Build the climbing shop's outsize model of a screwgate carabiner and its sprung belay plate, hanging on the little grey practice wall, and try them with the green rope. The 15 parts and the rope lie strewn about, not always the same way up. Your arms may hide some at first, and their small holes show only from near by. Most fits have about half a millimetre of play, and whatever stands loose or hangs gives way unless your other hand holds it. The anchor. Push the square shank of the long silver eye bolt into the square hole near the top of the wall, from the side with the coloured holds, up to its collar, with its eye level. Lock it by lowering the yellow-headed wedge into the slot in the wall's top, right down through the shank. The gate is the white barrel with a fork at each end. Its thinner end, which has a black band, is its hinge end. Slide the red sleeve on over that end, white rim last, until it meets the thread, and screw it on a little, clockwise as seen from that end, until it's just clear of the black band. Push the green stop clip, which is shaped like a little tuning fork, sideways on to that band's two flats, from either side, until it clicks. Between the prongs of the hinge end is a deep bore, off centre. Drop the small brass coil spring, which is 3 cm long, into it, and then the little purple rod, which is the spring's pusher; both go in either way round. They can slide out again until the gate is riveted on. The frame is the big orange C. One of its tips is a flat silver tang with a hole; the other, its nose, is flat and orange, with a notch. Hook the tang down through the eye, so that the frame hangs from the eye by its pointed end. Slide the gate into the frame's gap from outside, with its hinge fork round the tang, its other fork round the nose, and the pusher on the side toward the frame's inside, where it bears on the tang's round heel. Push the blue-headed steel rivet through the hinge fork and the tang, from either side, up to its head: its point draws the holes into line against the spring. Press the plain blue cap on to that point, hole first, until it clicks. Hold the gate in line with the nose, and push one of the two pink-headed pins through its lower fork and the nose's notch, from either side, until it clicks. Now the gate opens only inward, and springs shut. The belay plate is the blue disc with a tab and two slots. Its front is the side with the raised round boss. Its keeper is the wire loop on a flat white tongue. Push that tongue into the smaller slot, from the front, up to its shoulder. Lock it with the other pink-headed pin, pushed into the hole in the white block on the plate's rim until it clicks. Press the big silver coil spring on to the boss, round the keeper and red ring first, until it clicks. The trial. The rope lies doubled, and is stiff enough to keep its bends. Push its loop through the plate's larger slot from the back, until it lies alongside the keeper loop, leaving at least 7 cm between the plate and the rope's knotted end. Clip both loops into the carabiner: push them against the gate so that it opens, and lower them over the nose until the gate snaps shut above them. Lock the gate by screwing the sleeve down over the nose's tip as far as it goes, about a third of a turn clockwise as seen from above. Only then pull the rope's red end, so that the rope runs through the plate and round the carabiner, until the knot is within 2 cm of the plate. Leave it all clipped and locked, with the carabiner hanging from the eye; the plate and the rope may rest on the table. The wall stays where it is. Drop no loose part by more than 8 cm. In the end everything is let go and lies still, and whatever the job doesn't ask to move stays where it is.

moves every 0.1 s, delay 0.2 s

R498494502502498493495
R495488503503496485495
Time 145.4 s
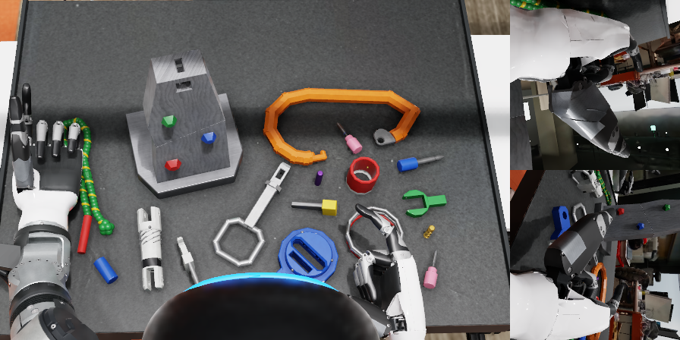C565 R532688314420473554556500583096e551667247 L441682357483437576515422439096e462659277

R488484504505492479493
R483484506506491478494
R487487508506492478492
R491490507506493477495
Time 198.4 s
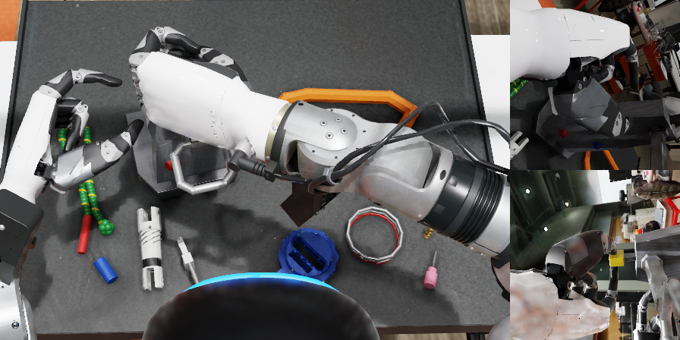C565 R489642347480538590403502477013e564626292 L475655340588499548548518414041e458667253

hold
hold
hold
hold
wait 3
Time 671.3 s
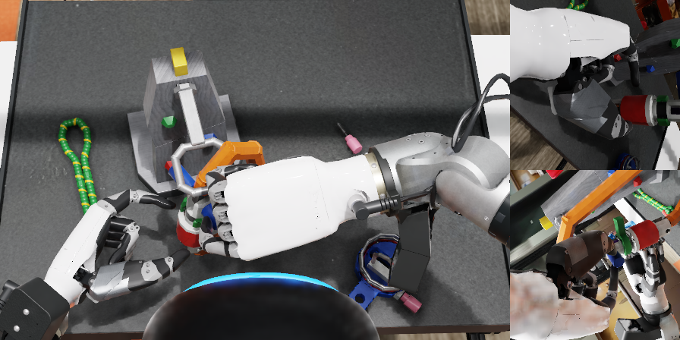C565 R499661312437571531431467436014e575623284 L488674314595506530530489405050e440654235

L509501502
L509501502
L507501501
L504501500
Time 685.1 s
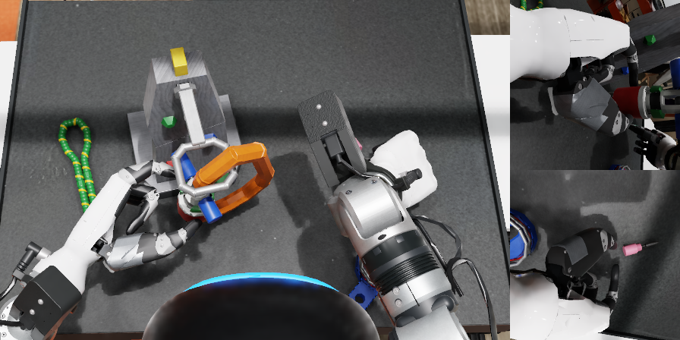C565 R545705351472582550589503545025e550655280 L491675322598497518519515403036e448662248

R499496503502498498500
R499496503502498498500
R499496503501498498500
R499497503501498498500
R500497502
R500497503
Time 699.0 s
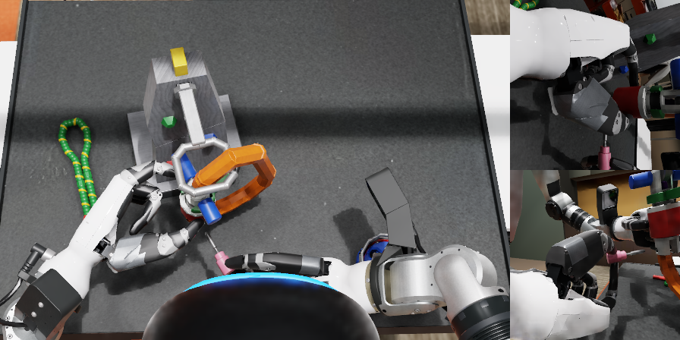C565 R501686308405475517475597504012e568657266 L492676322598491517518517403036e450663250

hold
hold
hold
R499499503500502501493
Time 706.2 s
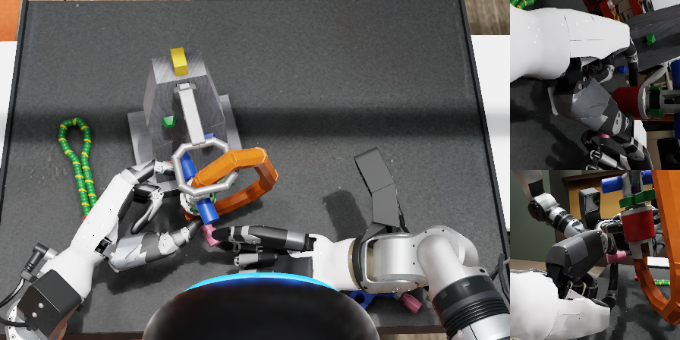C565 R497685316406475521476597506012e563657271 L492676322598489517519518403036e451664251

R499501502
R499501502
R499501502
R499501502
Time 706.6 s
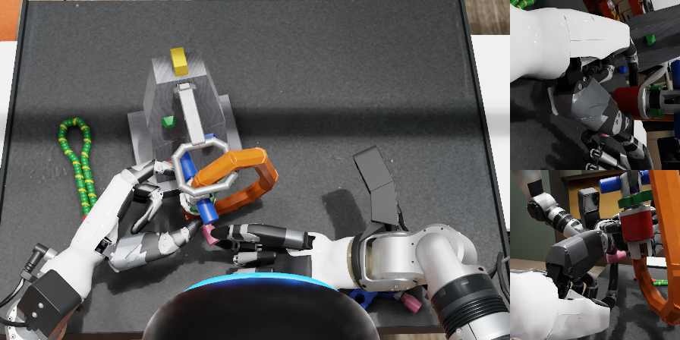C565 R497685317406475521476597506012e563657271 L492676322598489517519518403036e451664251

R499500502
R499500502
R499500502
R499501503
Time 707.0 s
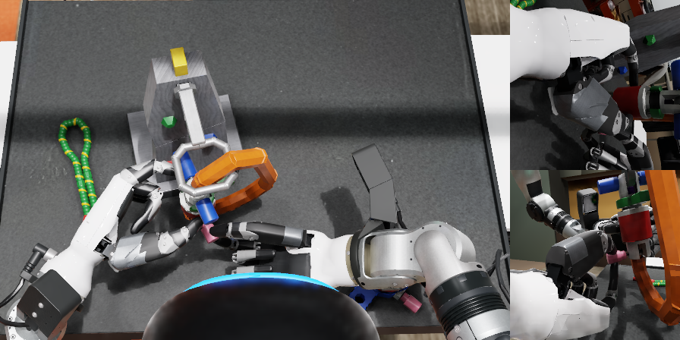C565 R497685317406475521476597506012e563657272 L492676322598489517519518403036e451664251

R499500503
R499501502
hold
hold
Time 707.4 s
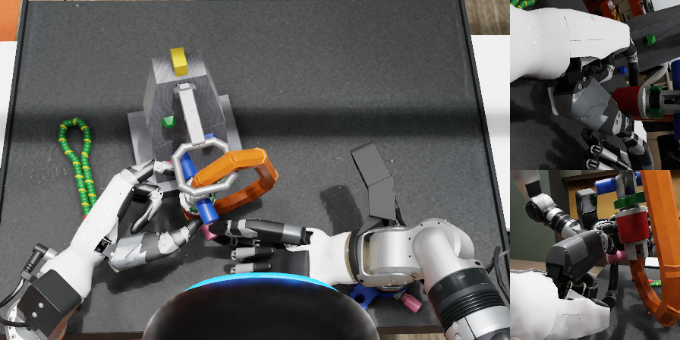C565 R496685318406475521476597506012e562656273 L492676322598489517519518403036e451664251

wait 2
R499500501
R499500502
R499500502
R499500502
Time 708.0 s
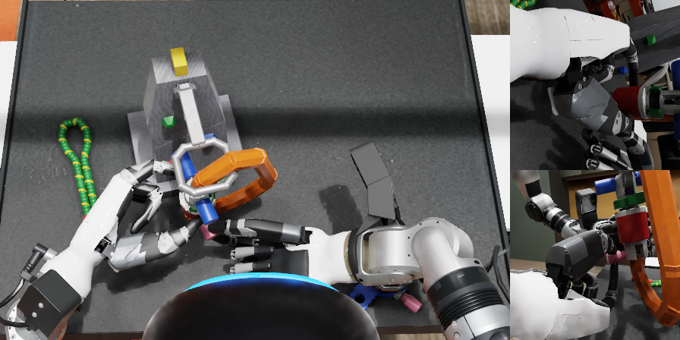C565 R496685318405475521476597506012e562656273 L492676322598489518519518403036e451664251

R499500502
R499500502
hold
L502499499
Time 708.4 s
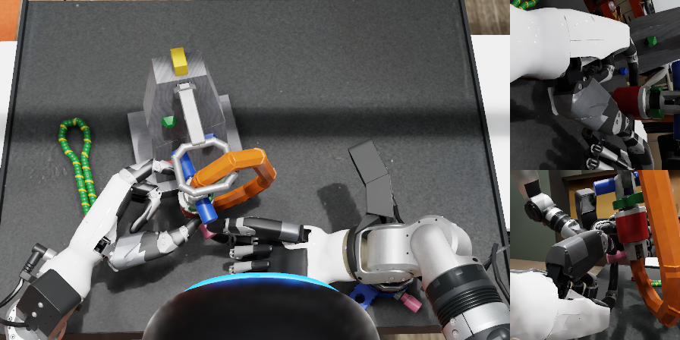C565 R496685318405475521476597506012e562656273 L492676323598489518520517404036e451664251

hold
hold
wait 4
R501500500500500499519
R501500499500500499519
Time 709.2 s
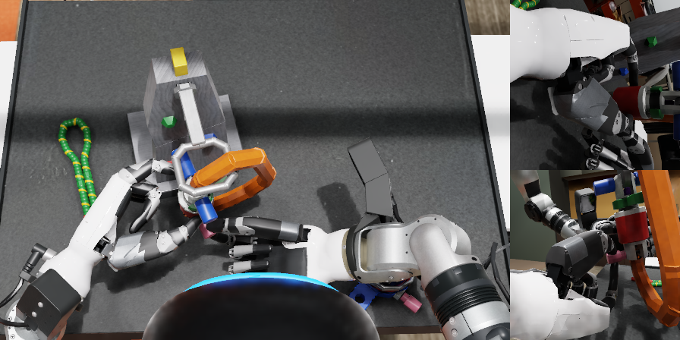C565 R496685318405475521476597506012e562656273 L492676323598489518520517404036e451664251

R501500499500500500516
R500497499500500501509 L497499502
R500497498499499502505 L497500502
R500498498 L497500502
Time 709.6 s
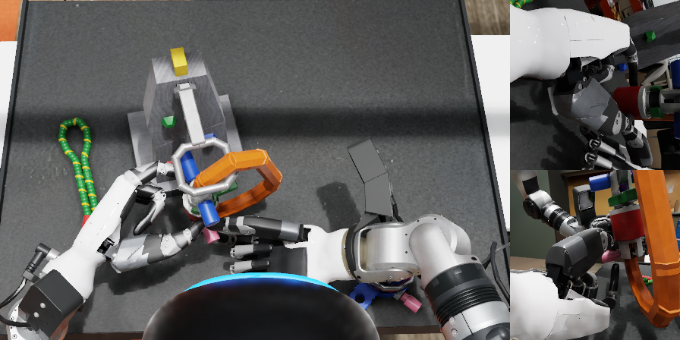C565 R496686319405477521478597507024e562656274 L493676322598489516518517403036e451664251

R501498498 L497500502
R501499497 L497501502
R501499497 L497501502
R501499498 L497501502
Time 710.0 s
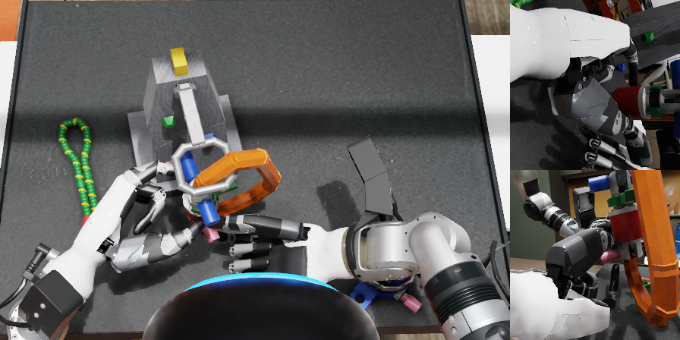C565 R496685319405476521477597506024e562656274 L493675322598488516518518403036e451664251

R501499498 L497501502
R501499497 L497501502
R501500497 L498501502
R501499498 L498501502
R501499498 L498501502
R501500498 L498501502
R501500498 L498501502
R501500498 L498501502
R501500498 L498501502
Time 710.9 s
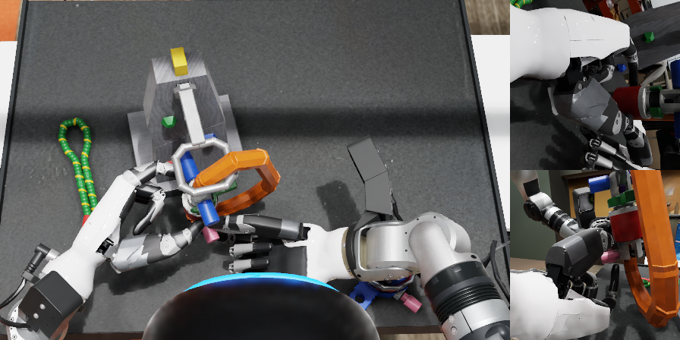C565 R496685319405476521477597506024e562656274 L493675322598489516518518403036e451664251

R501499498 L498501501
R501500498 L498500501
R501499498 L498500501
R501499498
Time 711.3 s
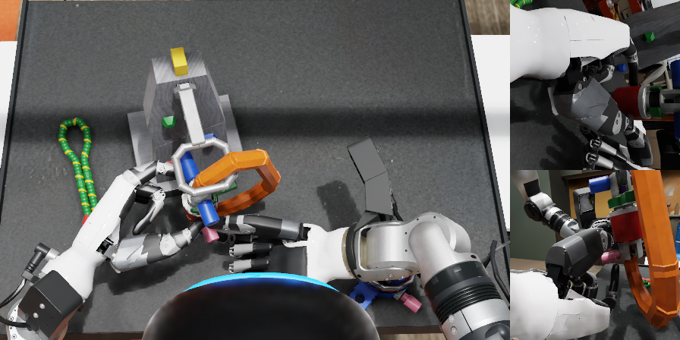C565 R496685318405476521477597506025e562656274 L493675322598489516518518403036e451664251

R501499498
R501499498
R501499498
R501499499
R501499498
R501499498
R501499499
R501499498
R501499498
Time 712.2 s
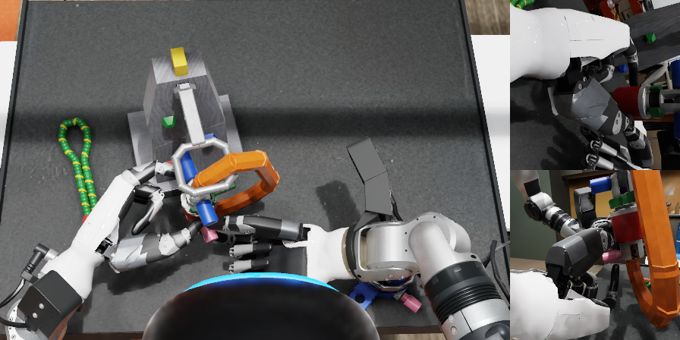C565 R496685318405476521477597506025e562656273 L492676322598489517519518403036e451664251

R501499499
R506501494
R511502490
R516503486
R517503486
R522505485501500500505
R527506485501500500505
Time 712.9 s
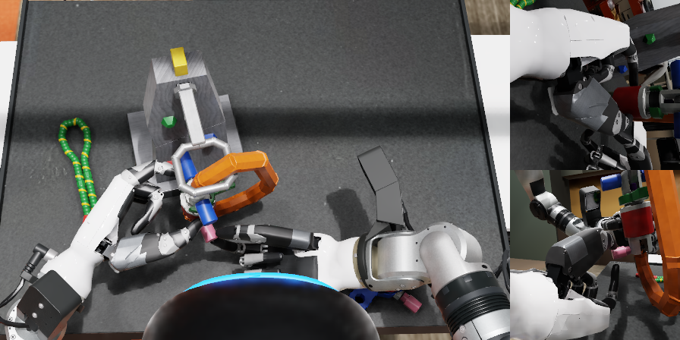C565 R500687316405476521477597505025e565656271 L492676322598489517519518403036e451664251

R526497487504497498505
R521486489506493496500
R515478492510489494505 L501500500499501499490
R512475495513487493505 L502500500498503499490
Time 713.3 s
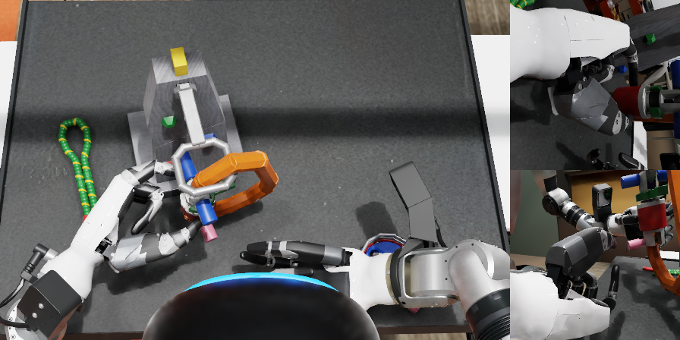C565 R509686311404478517479597510027e571653268 L492676322598489517519518403036e451664251

R511476499515486492506 L502501500497504499490
R511479498515486491505 L502501500497505499490
R511484497514486490505 L502502500496504498490
R512485497514486490505 L502502500496504498490
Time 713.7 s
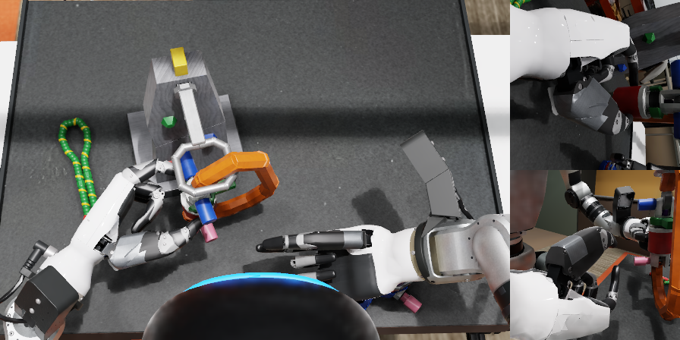C565 R512678311401484500484596522030e575647270 L492675322598488514516516403036e451664252

R512487497514486490505 L502503500496504499490
R513488498515487490505 L502502500496504499490
R513489499515487491505 L502502500496505499490
R513489500515487491505 L502502500496505499490
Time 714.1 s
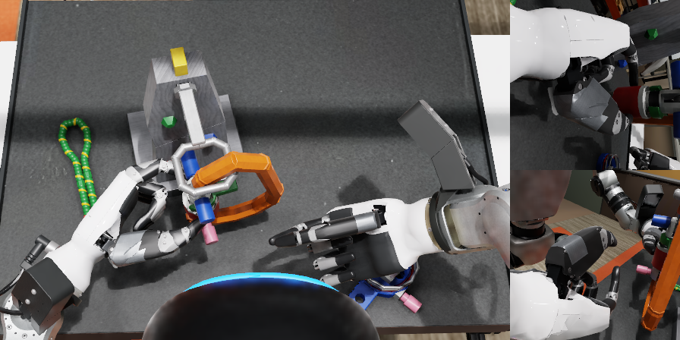C565 R516672310402498479490592538033e578640274 L493675322599486510511511401036e451663254

R513490501515487490506 L502502500497505499490
R513491501516487490505 L501503499496504499490
R513492501516487490505 L501503500496504499490
R514493501515487490505 L502502500496504498490
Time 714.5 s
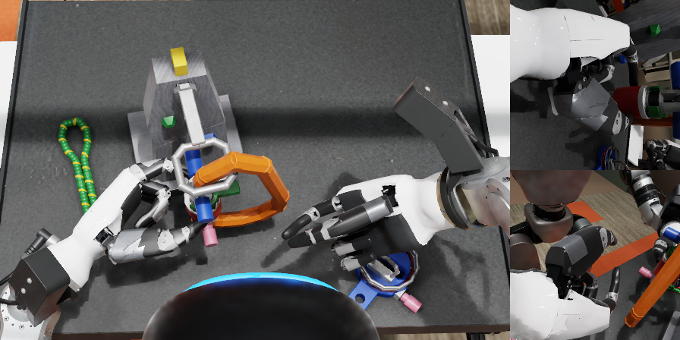C565 R519668310408513464491584553036e579633275 L494676322599485505506507400036e450663255

R511496502510492493500 L502502500497503499490
R510497502510493494505 L501502500497503499490
R510497503511493494505 L502502500497503499490
R511495504512493493500 L501501500497503499490
